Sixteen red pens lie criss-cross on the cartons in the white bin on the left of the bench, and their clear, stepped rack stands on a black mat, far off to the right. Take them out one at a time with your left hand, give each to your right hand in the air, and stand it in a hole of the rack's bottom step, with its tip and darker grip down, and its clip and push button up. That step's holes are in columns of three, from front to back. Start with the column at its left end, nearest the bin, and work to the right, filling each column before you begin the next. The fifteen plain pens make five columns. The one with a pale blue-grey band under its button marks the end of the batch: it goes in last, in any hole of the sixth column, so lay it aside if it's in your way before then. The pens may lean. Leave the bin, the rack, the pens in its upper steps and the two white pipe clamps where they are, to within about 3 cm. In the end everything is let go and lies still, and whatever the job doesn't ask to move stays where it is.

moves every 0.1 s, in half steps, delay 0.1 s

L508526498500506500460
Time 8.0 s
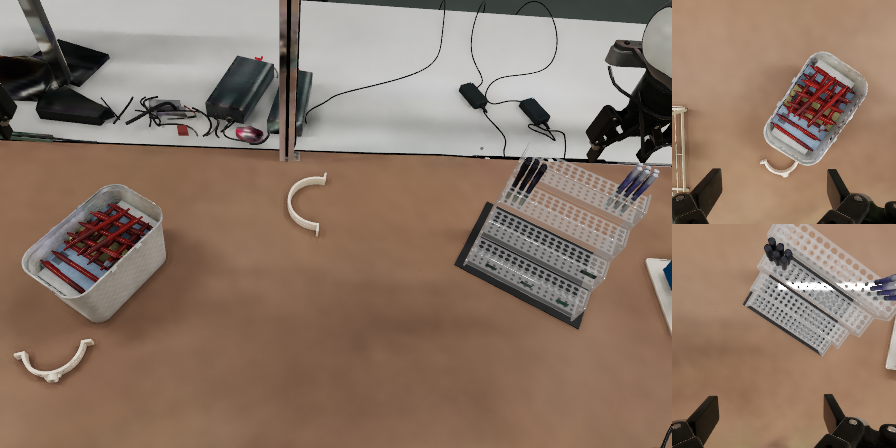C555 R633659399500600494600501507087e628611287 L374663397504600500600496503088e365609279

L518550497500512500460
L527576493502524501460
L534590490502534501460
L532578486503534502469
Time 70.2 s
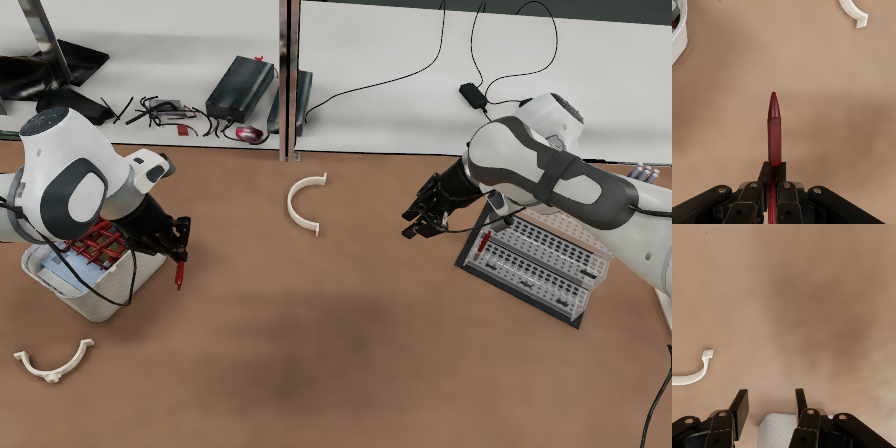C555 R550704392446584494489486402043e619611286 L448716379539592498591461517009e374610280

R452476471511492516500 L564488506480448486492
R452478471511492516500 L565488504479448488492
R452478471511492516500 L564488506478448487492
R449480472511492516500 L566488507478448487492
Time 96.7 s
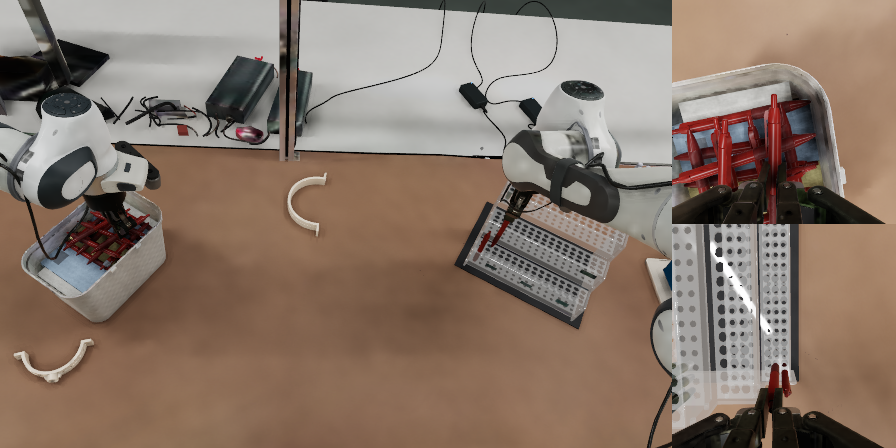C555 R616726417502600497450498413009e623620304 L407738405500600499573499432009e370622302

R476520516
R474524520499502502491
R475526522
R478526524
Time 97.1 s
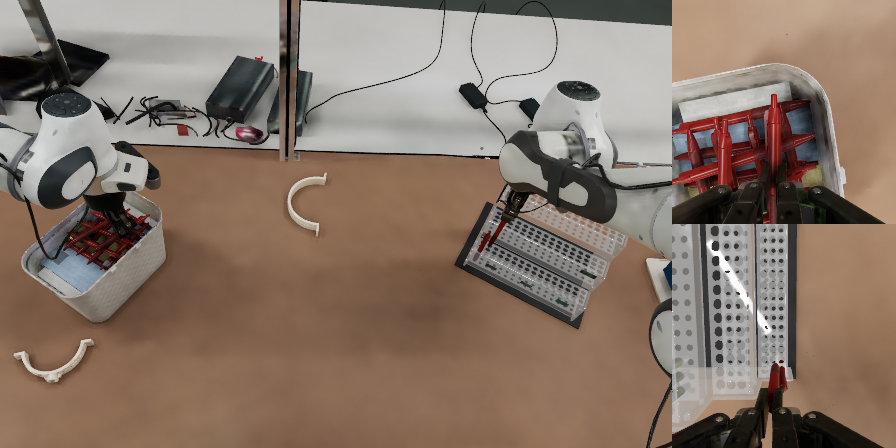C555 R614726416502600496451498413009e622620304 L407738405500600499573499432009e370622302

R483522525
R486518527
R486514527
R486512527
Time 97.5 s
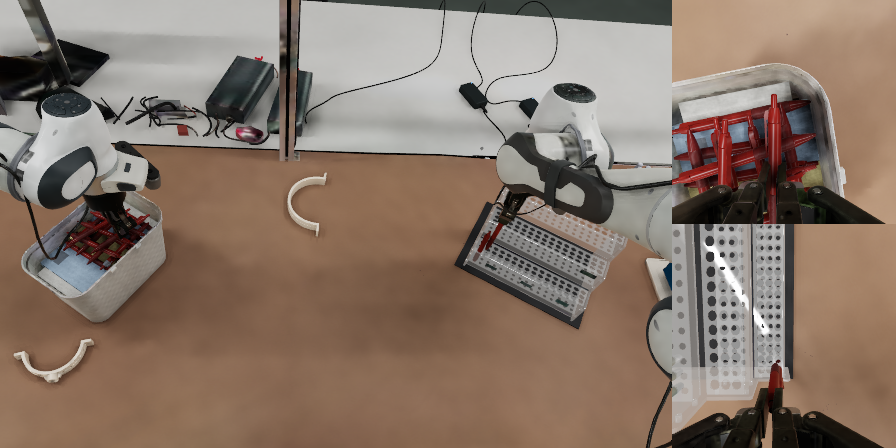C555 R614728416502600496451497413009e622621305 L407738405500600499573499432009e370622302

R486512527
R489512526
R491510523
R495508516
R499502509
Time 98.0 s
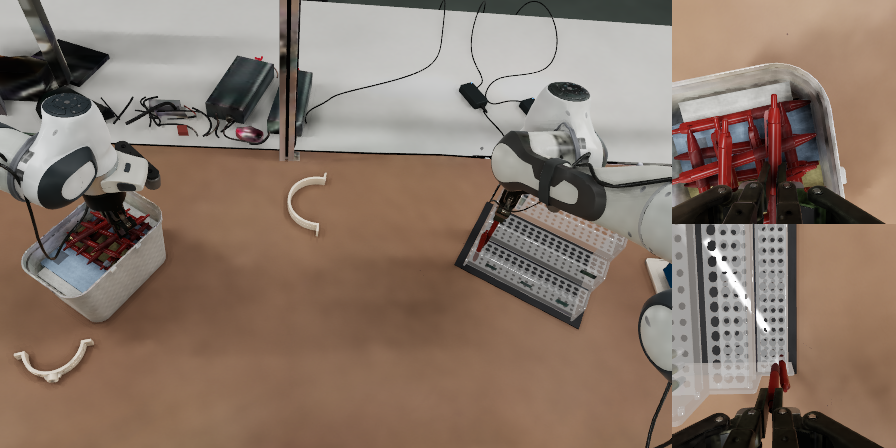C555 R612729419501600496450497414009e621622307 L407738405500600499573499432009e370622302

hold
R502494497
R501494494
R502496492
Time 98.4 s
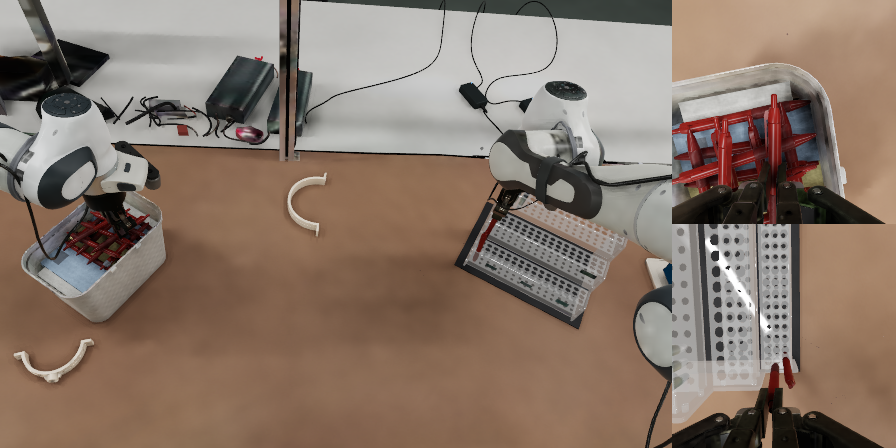C555 R612730420501600496449498414009e621623308 L407738405500600499573499432009e370622302

R502496492
R502496492
R502496492
R502496492
R502496492
R504494489
R505494487
R507494485
R505498487
R507500488
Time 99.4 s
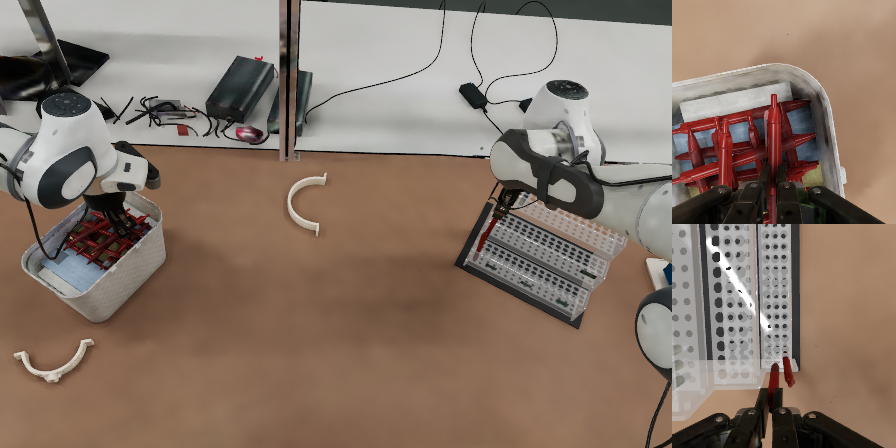C555 R612729420501600497449498414009e621623308 L407738405500600499573499432009e370622302

R506502490
R506502490
R505500491
R503500495
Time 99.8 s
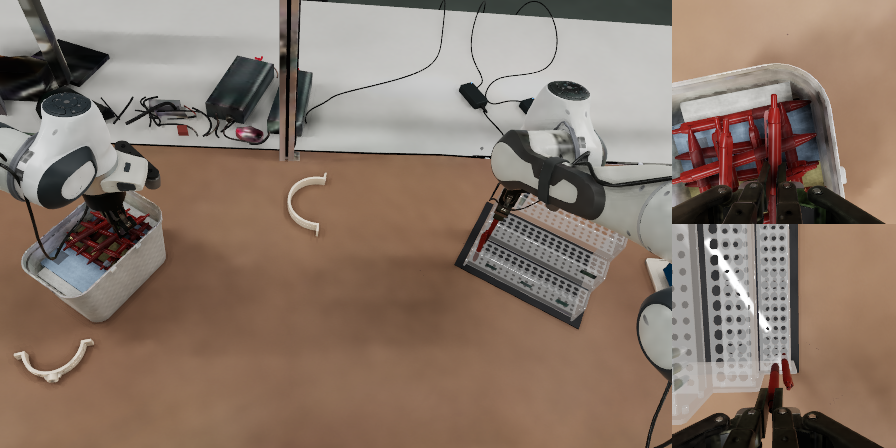C555 R612729419501600496449498414009e621623307 L407738405500600499573499432009e370622302

hold
hold
hold
hold
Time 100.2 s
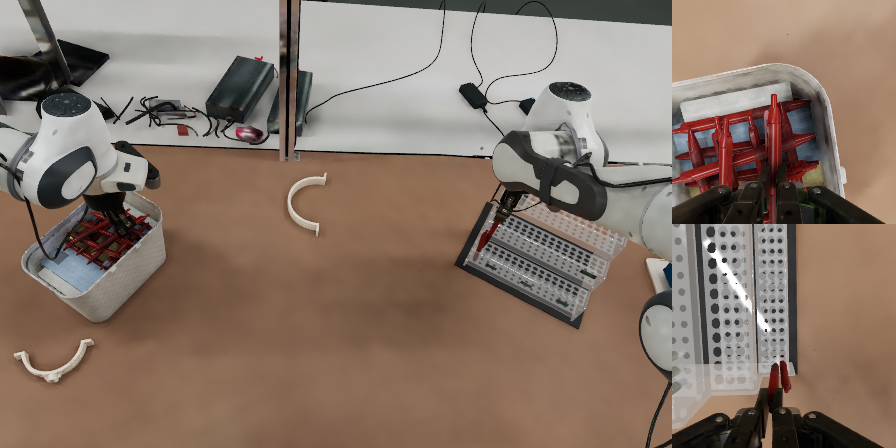C555 R613729419501600496449498414009e622622307 L407738405500600499573500432009e370622302

hold
R499500506
R497500512
R497502512
R497502512
R496512514
R495520516503500499491
R496532514
R496540514
R497542512
R497540512
R497538512
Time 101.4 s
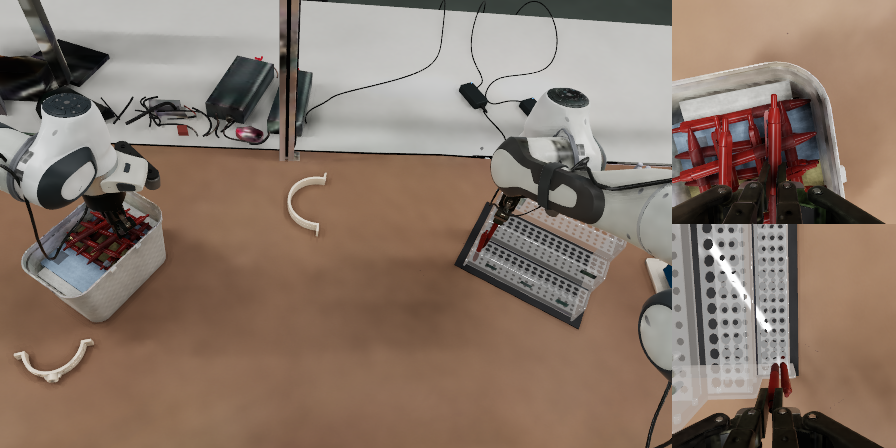C555 R613733418501600497449498414009e622623307 L407738405500600499573500432009e370622302

R496534511
R497534510498500499491
R497534510
R497530510
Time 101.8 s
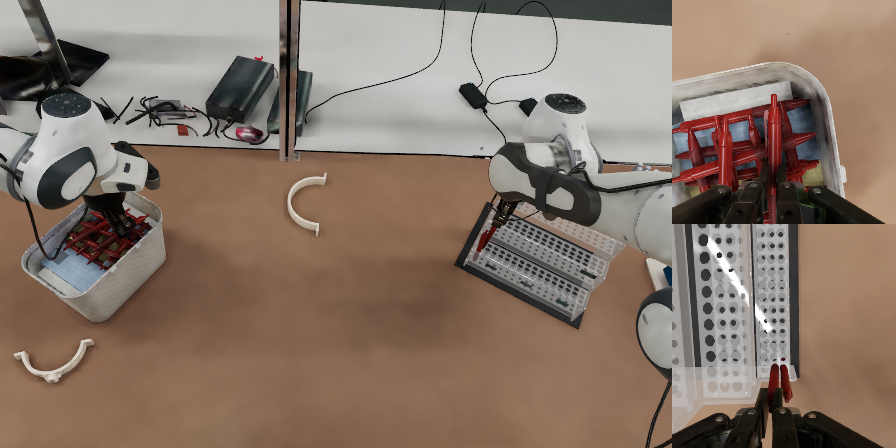C555 R613735418501600497449498414009e621623308 L407738405500600499573500432009e370622302

R495528509
R495524509
R495522509
R495520509
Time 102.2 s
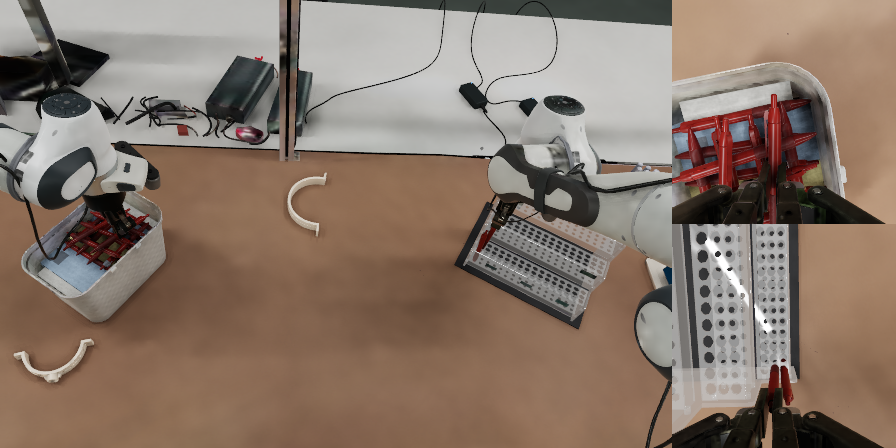C555 R613736418501600497449498414009e621624309 L407738405500600499573500432009e370622302

R495520509
R495518509
R495514509
R495506509
R497498510
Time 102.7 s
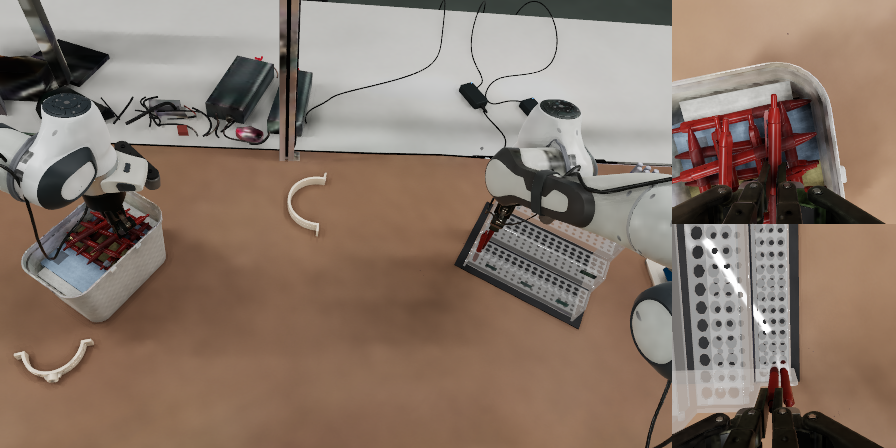C555 R613739418502600496449498414009e621625310 L407738405500600499573500432009e370622302

R498494508
R501492505
R503492502
R503494502
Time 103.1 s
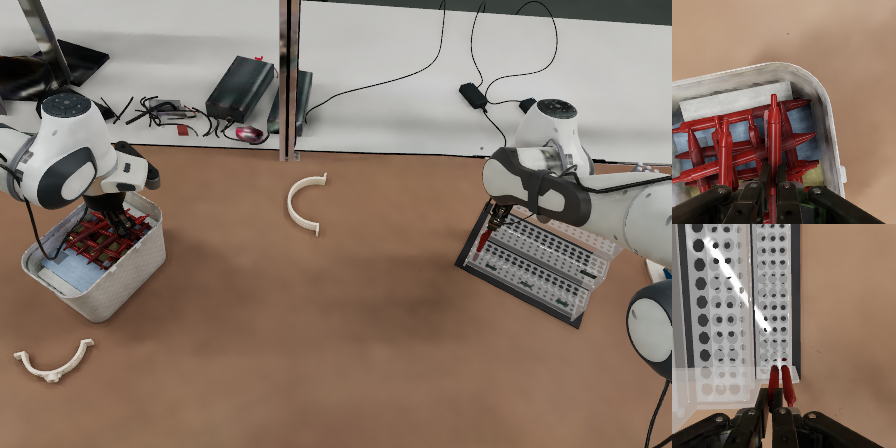C555 R612739419502600497449498414009e621625310 L407738405500600499573500432009e370622302

R503496499
hold
hold
hold
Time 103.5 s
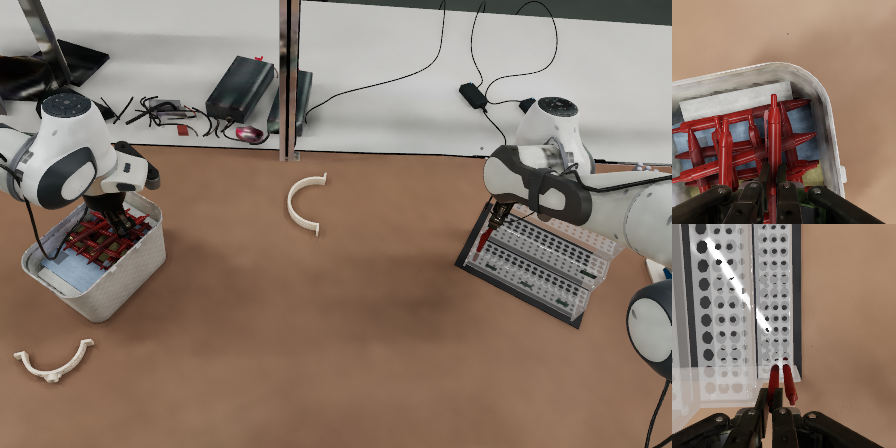C555 R612738420502600497449498414009e621625310 L407738405500600499573500432009e370622302

R501500498500500500535 L500470500
R501500498500500500535 L500440500
R501500498500500500535 L515416495499500497492
R499500497500500500523 L529402487498502496492
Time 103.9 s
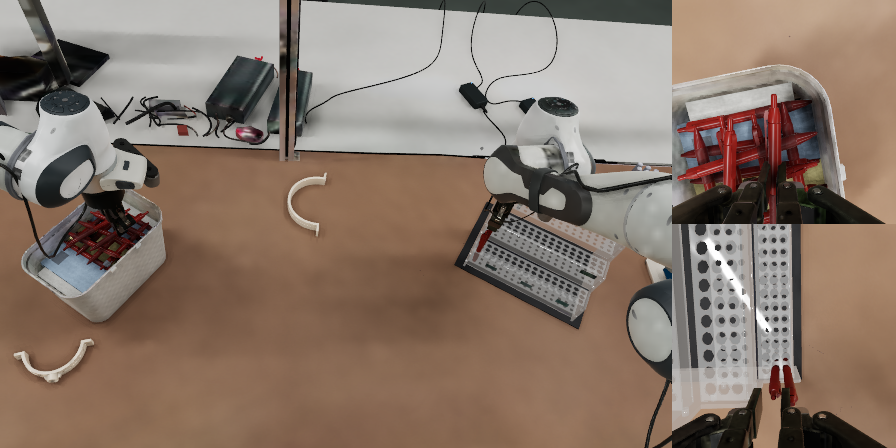C555 R612738420502600496449498414026e621625310 L407735406499600501573501432009e370621300

R498500499499500502511 L535416484496504495492
R491470495 L560434478496510488492
R484442492 L579454473493514480492
R482428491 L582468472493518477492
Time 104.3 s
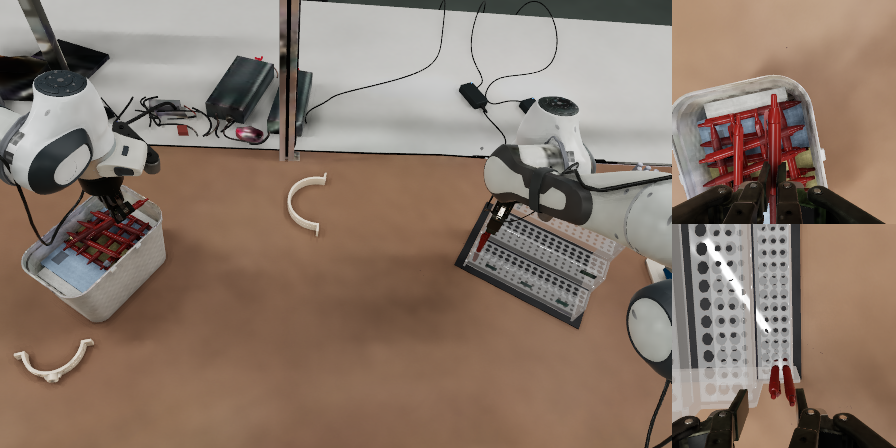C555 R612737420502600496449497414044e621625310 L412722404500600503571502430009e371617295

R461420479501496505500 L581478470494520475492
R442424468501494510500 L580480468494522475492
R430430458501492514500 L581480470497524475492
R444448462500492512500 L564484475497518477492
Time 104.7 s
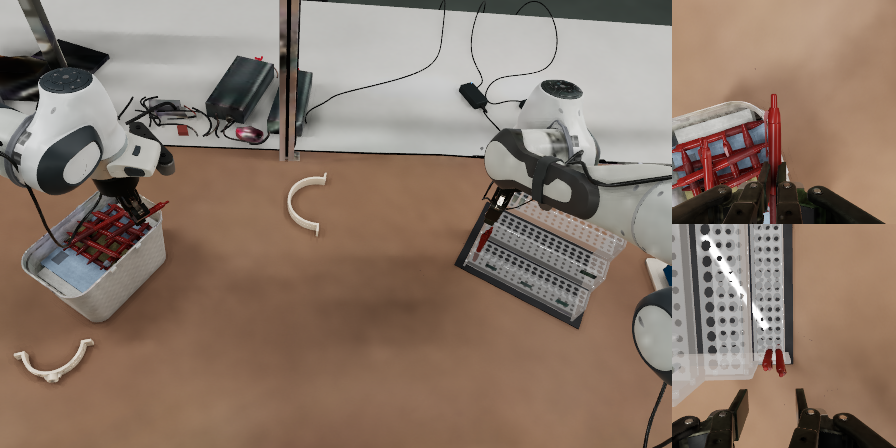C555 R606728419499600496450496414044e620623307 L422720401508600502565496424009e372616294

R442458456501488514500 L564486475499518478492
R438464451502484520500 L567486475500518477492
R428464445502482524500 L575486473501522475492
R447470449502484520500 L561486476502518478492
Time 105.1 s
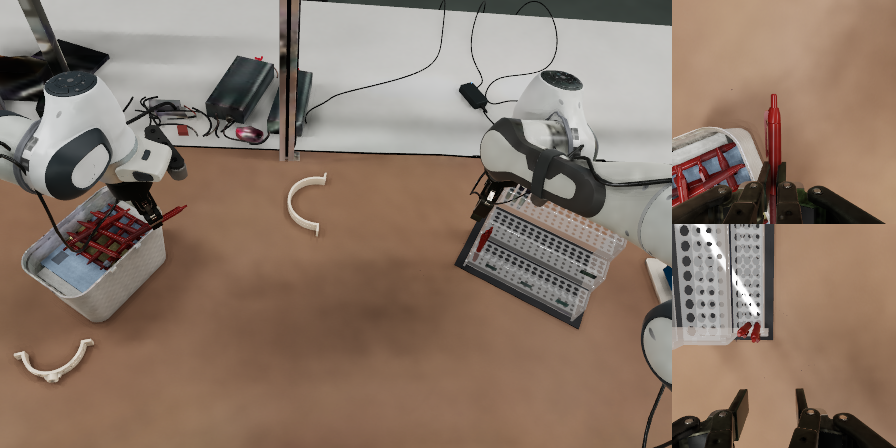C555 R594721415490599496455492411044e620620303 L432719398516599502557492418009e372616292

R445468448504484521500 L561486476502518478492
R440468445504482524500 L564484475503518476492
R430466442505480526500 L572484473502520473492
R448472450507484520500 L558486477502516478492
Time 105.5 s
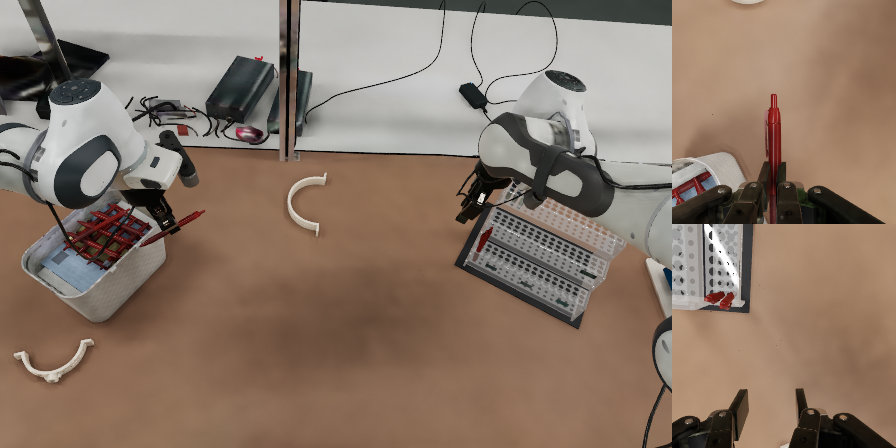C555 R583717410478597495462487408044e619617299 L441718395524597502549490413009e373615292

R447472452508484519500 L560486478502518478492
R443472452508484521500 L566484476504518477492
R432468450511482525500 L574482474504520474492
R451476457509486520500 L559484479503516479492
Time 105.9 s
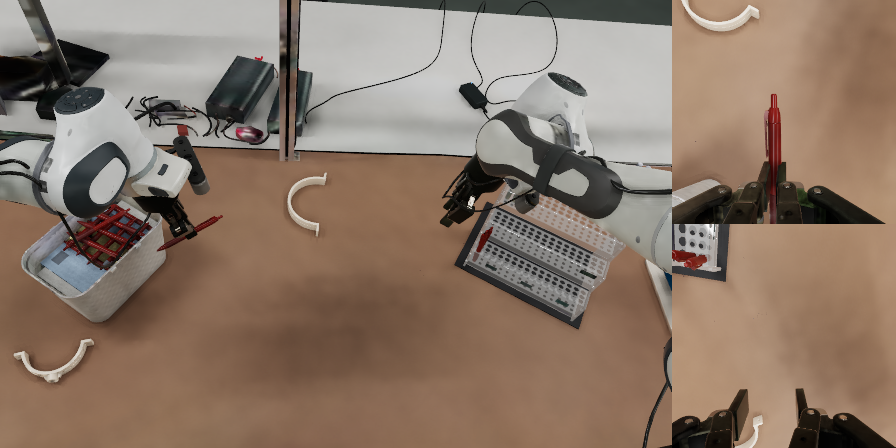C555 R572712405468594494470484406044e619615296 L450717392532595502541489409009e374615291

R451474457512486519500 L560484478503516479492
R446472454511486521500 L563482480504518477492
R437470450513486524500 L573482476506520475492
R453476458512488519500 L558484481503516479492
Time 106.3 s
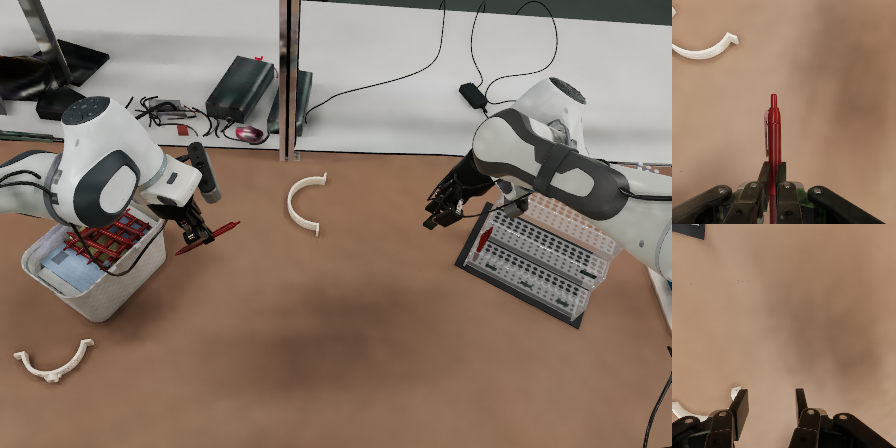C555 R562708401458590494479483404044e619614292 L459716389538592502532489406009e374615291

R454476456513488517500 L560484482506516478492
R448474455514488520500 L566484484507516476492
R438470451514486523500 L574484482507518474492
R455478459513490517500 L560486485504514477492
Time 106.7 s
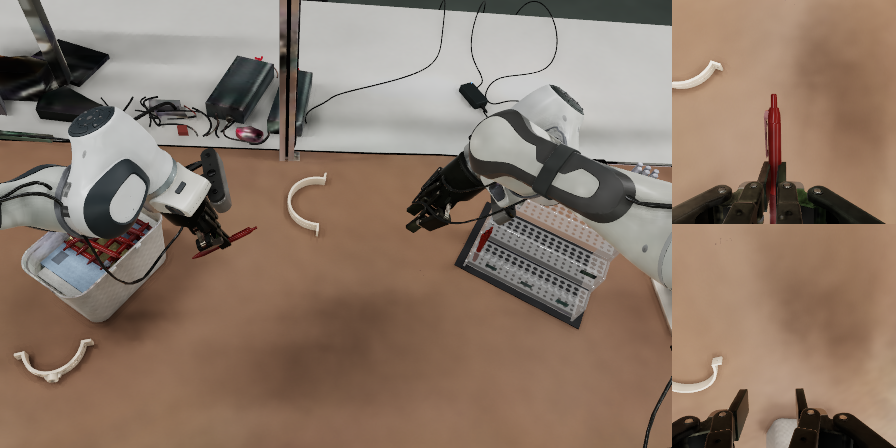C555 R553705397449586494485484402044e619613290 L466715387544590503525491404009e375615290

R453478458513490517500 L565486485504514477492
R447476456515490518500 L568486487507516476492
R437472453517488522500 L578486486508518475492
R455480459516492516500 L566490491504514477492
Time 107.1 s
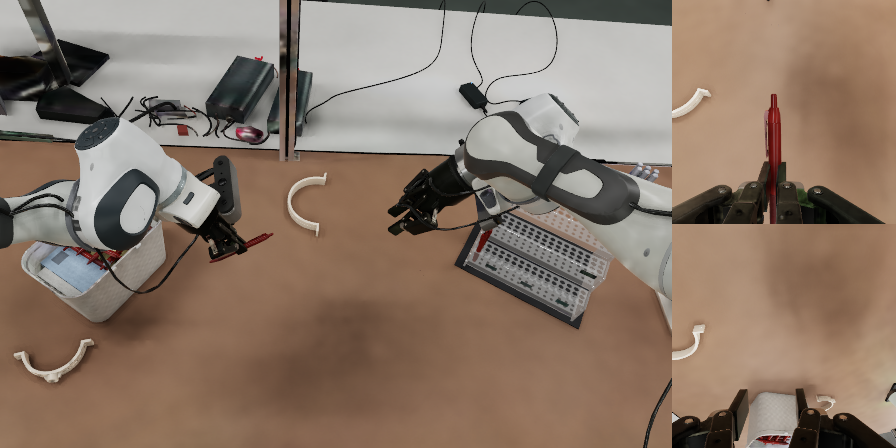C555 R543701392440580493493486401044e618612287 L475714383550586504517494402009e376615290

R453482458516492516500 L568490492504512477492
R447484456516492519500 L570488493506512475492
R436482455517492522500 L578486491507514474492
R453490462517494515500 L565488492503512479492
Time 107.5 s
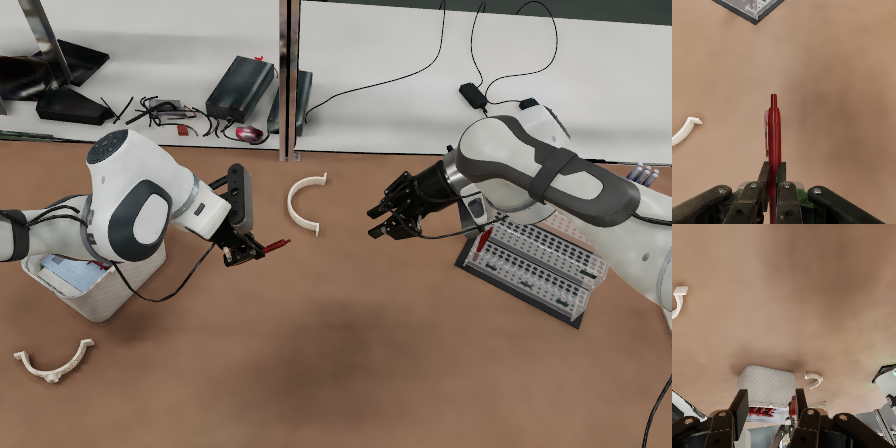C555 R530697387430571493500491400044e617611285 L485713380557582504509499400009e377616292

R452498464514496511500 L560488494501508482492
R444502464514496511500 L556486496500506484492
R434504463516496512500 L559482498500504484492
R451508468514496508500 L554484500499504486492
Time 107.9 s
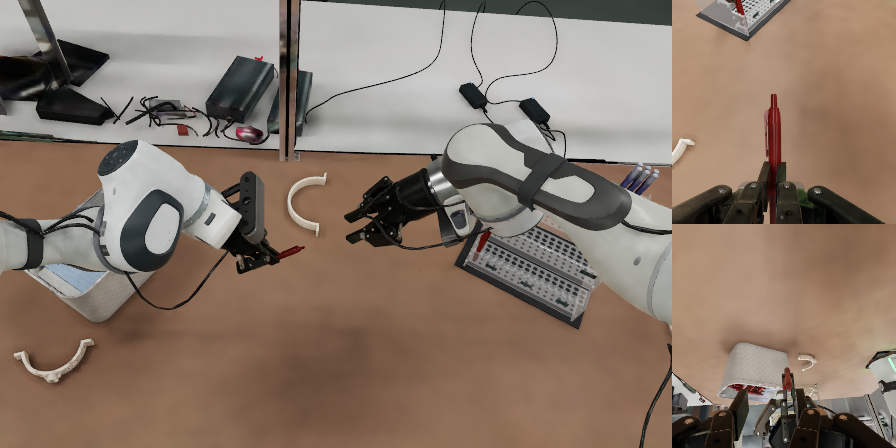C555 R519695382424565494504495400044e616611284 L491713377560580504506501400009e377617293

R458522477510498503500 L544484505498502487492
R466530487507500500500 L533486511496502488492
R468536495507502500500 L526484515496500488492
R469540498507502500500 L525486517496500488492
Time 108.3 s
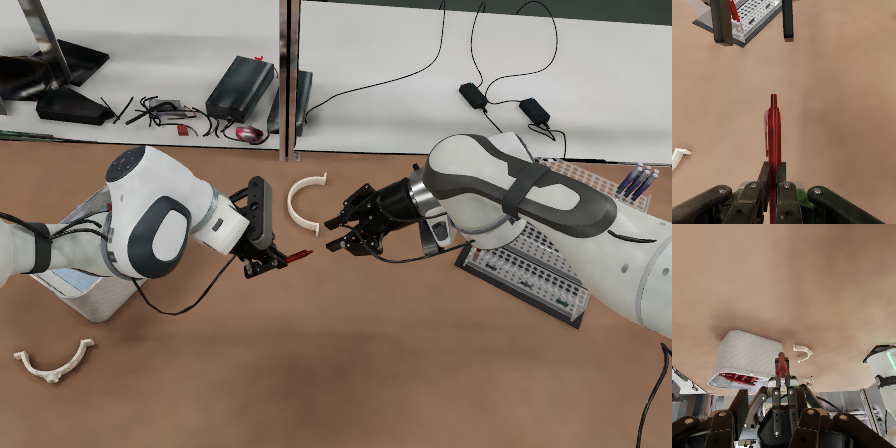C555 R513696379423563494505497400044e614611283 L493713376560580504505501400009e378617293

R476536502507502500500 L523486516496500488492
R482534503507502497500 L523486516496500488492
R485528505505502499500 L521488512496502491492
R486524508505502499500 L516492508497502493492
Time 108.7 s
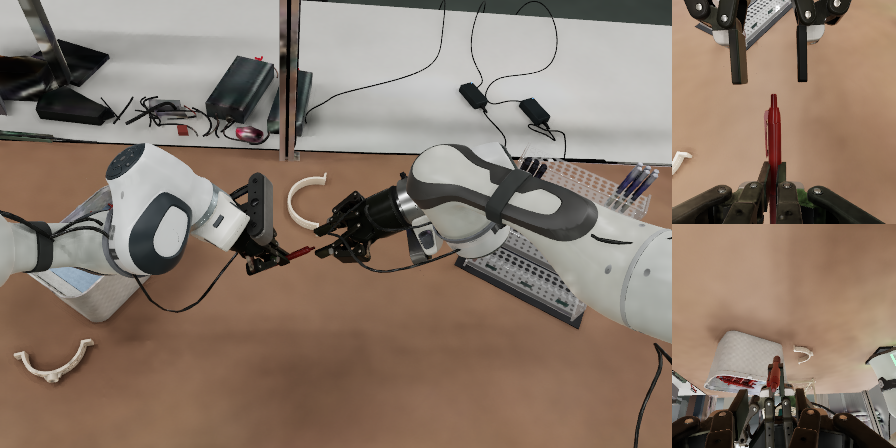C555 R508700378423564494505497400044e613612285 L494712378562578504505501400009e378618294

R486522508507502500500 L511496502
R485522510507502500500 L505496496
R482522510507500500500 L500498493
R487518511507500500500 L495498492
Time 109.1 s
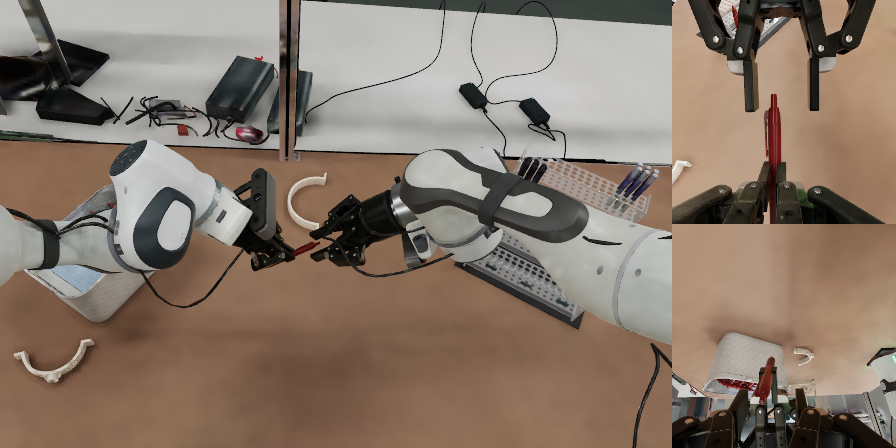C555 R506702377423564494505497400044e612612286 L497711379564576503505499400009e378619297

R490514513507500500500 L494498494
R495510513507502500500 L493498496
R496508511506502501500 L492498498
R496508511506500501500 L492498498
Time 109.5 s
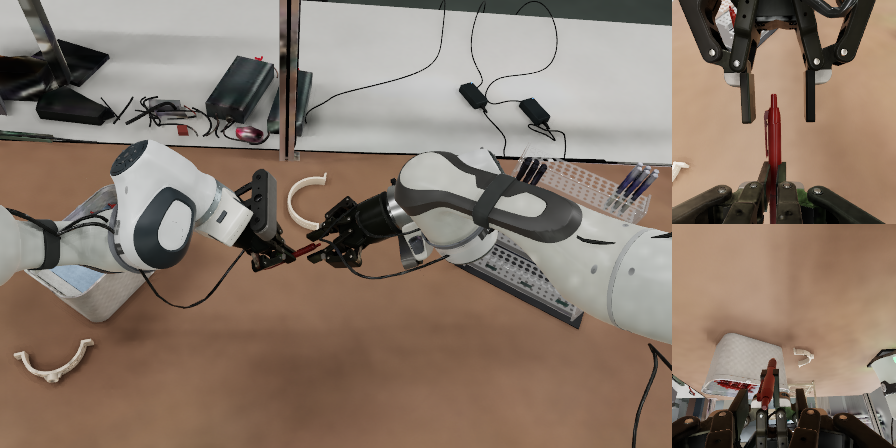C555 R506703377423564494505497400044e611613287 L497711378564576502504499400009e378619297

R497508510507500500500 L494498499
R498508508 L494498499
R499504506 L494498499
R500502504 L494498499
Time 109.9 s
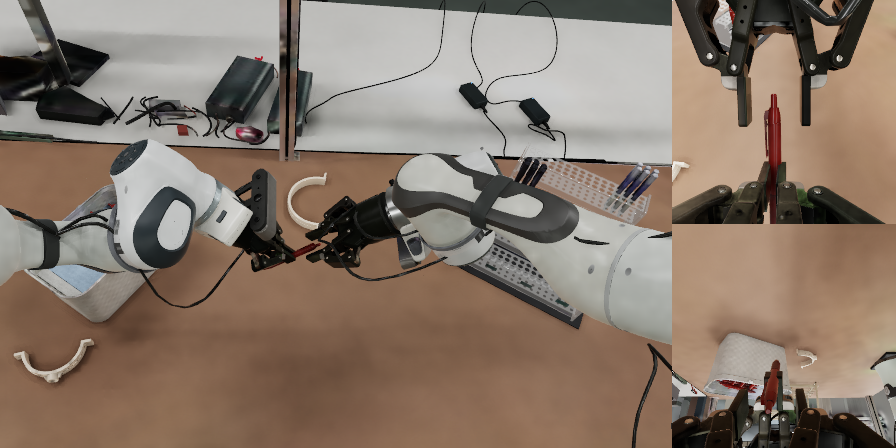C555 R505704378424564496505500400044e611613288 L497711378564577502504499400009e378619296

R502498504 L494500499
R503498502 L497502498
L497504498
L497504498
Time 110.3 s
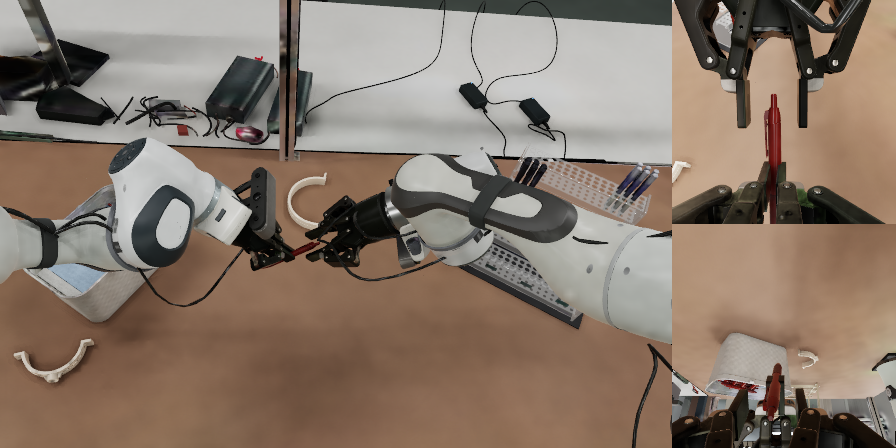C555 R505704379423564497505500400044e611613288 L496710378564577502504499400009e378619296

L497504498
L497504498
hold
hold
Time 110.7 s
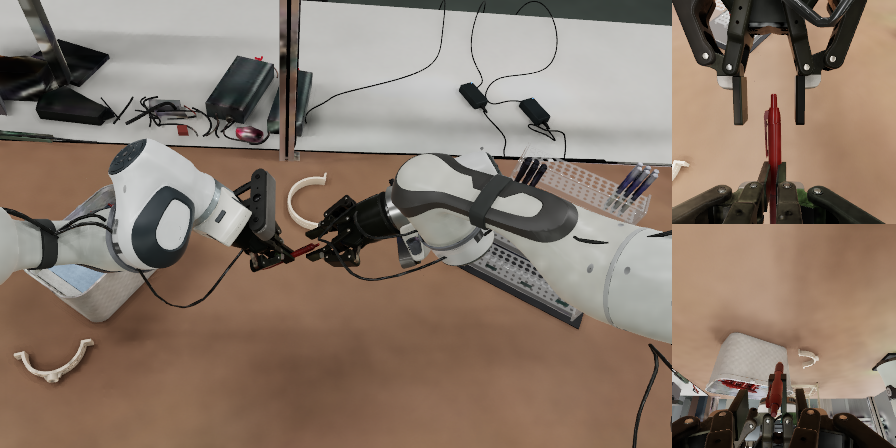C555 R505704379423564497505500400044e611613288 L496711378564577502504499400009e378619296

hold
hold
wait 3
R501500498497500501460
R501500498497500501460
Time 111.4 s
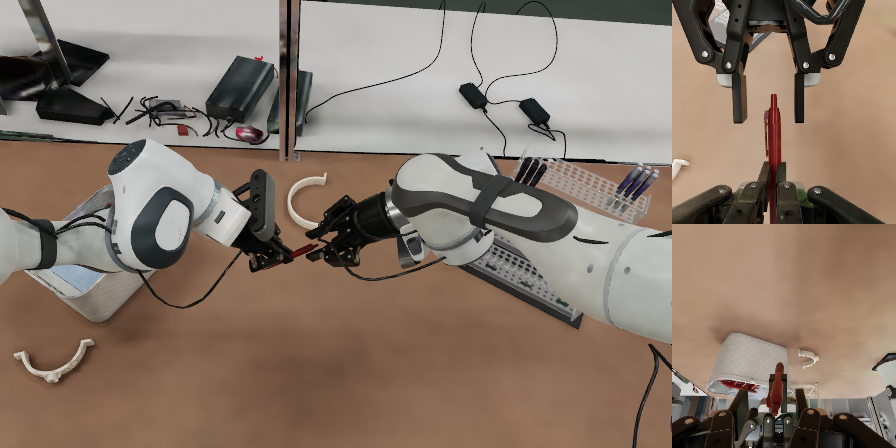C555 R505704379423564497504500400041e611613288 L496711378564577502504499400009e378619296

R501500498498500499460
R501500498500500500474
R500500500500500500490
R502500501500500500491
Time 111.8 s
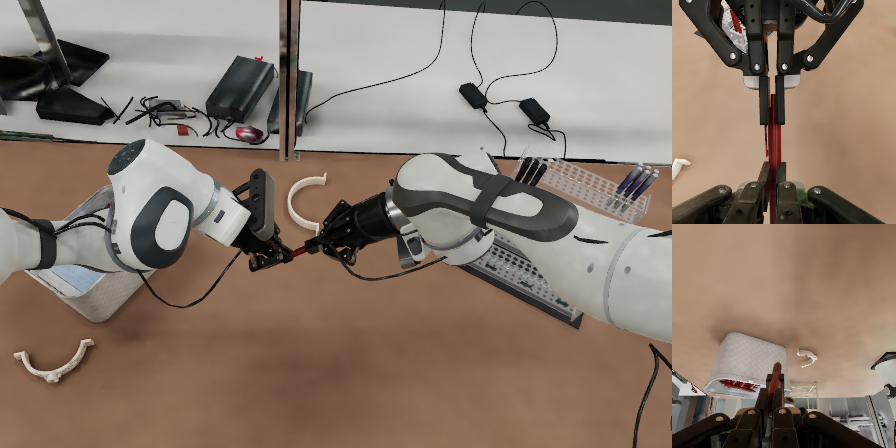C555 R505704379423564496505500400009e611613288 L496711378564577502504499400009e378619296

R502500501500500500491
R502500501500500500491
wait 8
L503500499500500500517
L503500499500500500517
L488488500500500500517
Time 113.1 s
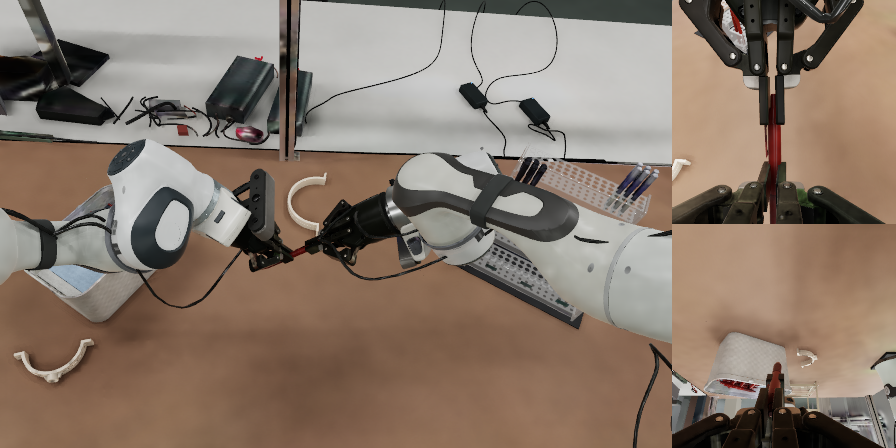C555 R505704379423564496505500400009e611613288 L496711378564577502504499400018e378618295

L476476502500500500507
R522486502 L450470505
R548472506 L427468505
R576468513498502492491 L415476505498500503500
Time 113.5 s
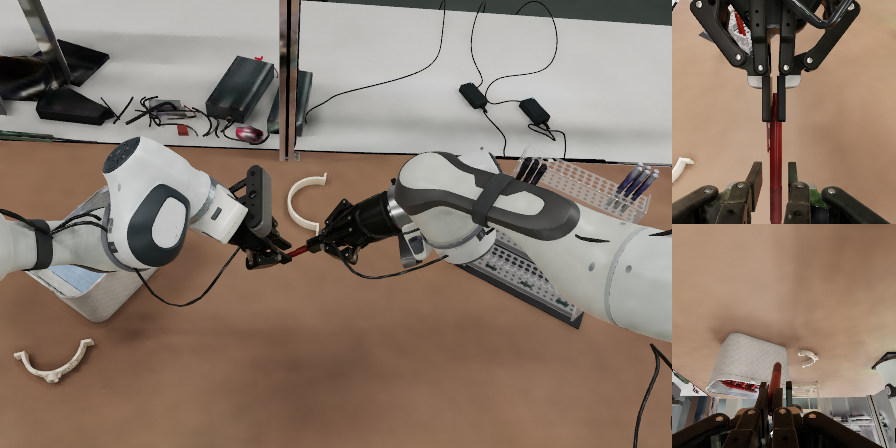C555 R507704380423564496504499400009e612613288 L493708379565576503506499400025e377617293

R596464515495506485491 L412486503496500507500
R605466512493508477491 L417492502495498509500
R575474499493506480491 L443494498496500507500
R574480498491510476491 L444498499495498509500
